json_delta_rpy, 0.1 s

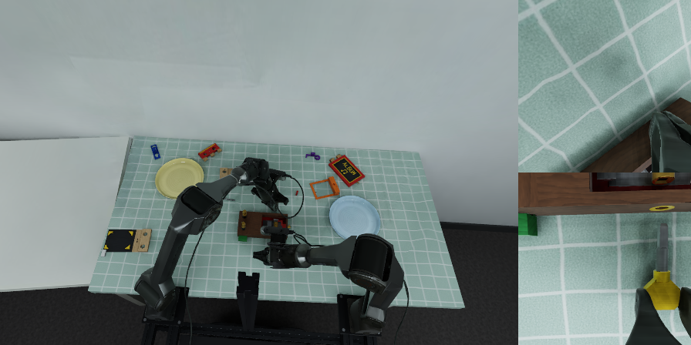R 154 -33 24, 27 -1 -96, -3 -100 0, 25. L 331 -27 34, -16 -33 -93, -45 -81 37, 0. Camera -141 30 1025, 53 1 -85, 6 -100 3

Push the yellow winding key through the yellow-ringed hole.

{"right": {"grip": 0.14}, "left": {"position": {"x": -1.0, "y": 0.3, "z": -2.4}}}
